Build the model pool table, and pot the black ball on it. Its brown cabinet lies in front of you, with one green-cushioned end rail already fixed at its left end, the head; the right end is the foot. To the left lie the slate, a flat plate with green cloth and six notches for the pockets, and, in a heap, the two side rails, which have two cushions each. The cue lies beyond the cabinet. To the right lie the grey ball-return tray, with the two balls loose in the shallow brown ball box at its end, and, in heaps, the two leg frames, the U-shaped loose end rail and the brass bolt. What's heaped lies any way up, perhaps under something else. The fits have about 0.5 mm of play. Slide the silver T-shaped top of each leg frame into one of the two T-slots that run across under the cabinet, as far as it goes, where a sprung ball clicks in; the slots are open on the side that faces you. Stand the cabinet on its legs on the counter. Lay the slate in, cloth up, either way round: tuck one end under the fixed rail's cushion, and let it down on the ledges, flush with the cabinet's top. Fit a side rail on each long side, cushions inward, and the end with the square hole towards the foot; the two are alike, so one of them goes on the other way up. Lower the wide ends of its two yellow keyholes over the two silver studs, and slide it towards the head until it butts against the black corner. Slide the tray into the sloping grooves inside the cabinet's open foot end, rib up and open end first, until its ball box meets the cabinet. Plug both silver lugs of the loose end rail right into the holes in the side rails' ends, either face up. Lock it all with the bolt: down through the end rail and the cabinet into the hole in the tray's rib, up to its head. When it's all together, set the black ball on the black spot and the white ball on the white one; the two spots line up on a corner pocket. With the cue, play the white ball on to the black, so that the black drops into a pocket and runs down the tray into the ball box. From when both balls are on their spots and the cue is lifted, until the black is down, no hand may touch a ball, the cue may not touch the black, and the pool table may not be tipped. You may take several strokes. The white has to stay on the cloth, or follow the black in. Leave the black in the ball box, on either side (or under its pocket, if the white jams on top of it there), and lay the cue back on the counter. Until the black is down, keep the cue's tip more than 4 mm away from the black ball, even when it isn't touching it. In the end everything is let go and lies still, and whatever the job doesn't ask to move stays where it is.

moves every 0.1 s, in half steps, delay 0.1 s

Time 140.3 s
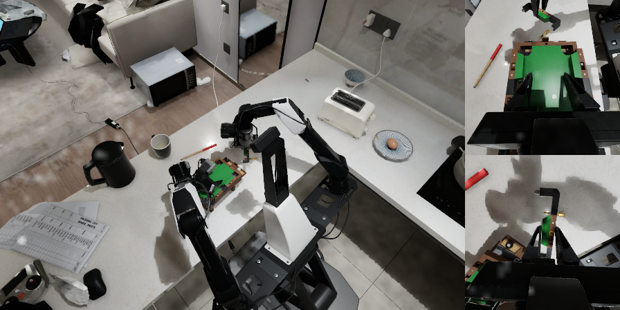C554 R518765448504597522600494506023 L488761411556556561573501432055

R478482471500464503490 L496514496
R476482470499464504490 L496514496
R476478470499464504490 L496512496
R476478470500464506490 L496512496
R476474467501464504490 L496514496
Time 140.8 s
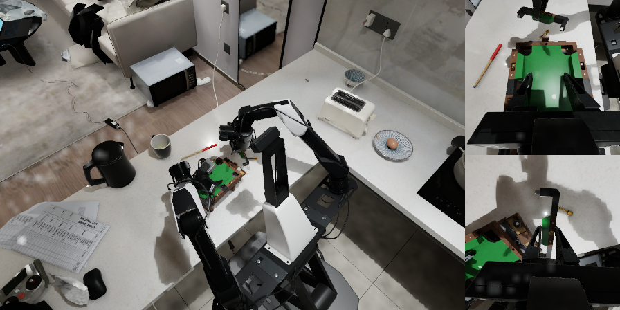C554 R512762441495598521593497538023 L488761411556556561573501432055

R476474467501464504490 L496514496
R476472467501464504490 L496514496
R478474466503464506490 L496512496
R478478466503466506490 L496512496
R481480466501472504490 L496512496
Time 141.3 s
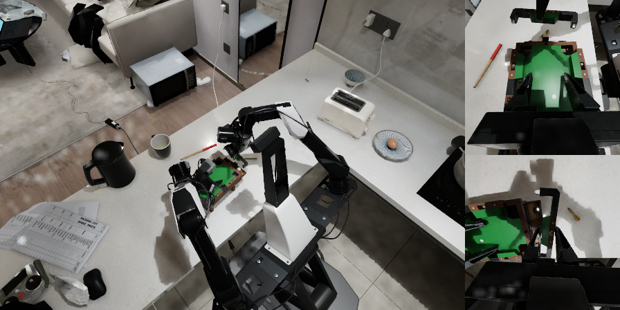C554 R506756433484597520576499565023 L488761411556556561573501432055

R483484474503478503490 L496514496
R489500480501486501490 L496512496
R495512486500494500490 L496512496
R497514491 L496512496
R499512490501496499490 L496514496
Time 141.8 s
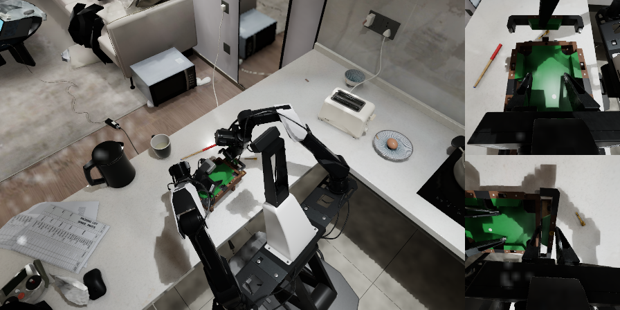C554 R502756429480596519570501572023 L488761411556556561573501432055

R497510491 L496514496
R499512490 L496512496
R499512493500496500490 L496514496
R500508494 L496514496
R503502497 L496512496
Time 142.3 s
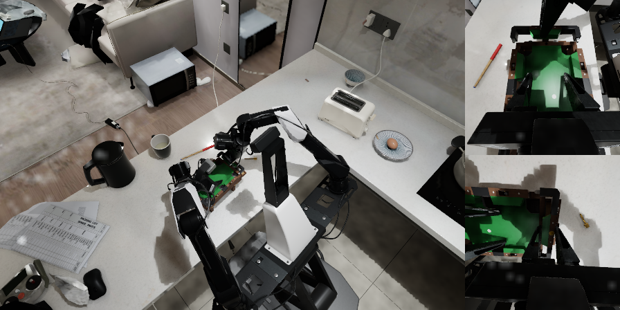C554 R501759427479596519568500573023 L488761411556556561573501432055

R503494500 L496514496
R503494500 L496512496
R503494500 L496512496
R503496500 L496512496
R501496499 L496514496
L496514496
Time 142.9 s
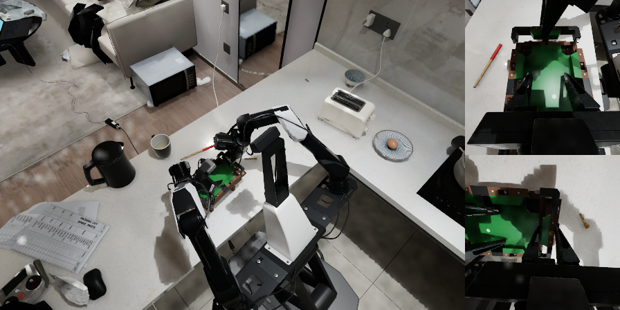C554 R501759428479596519568500573023 L488761411556556561573501432055

L496514496
L496512496
L496512496
L496512496
L496512496
L496512496
R500504497 L496514496
R499510496 L496512496
R496512496 L496512496
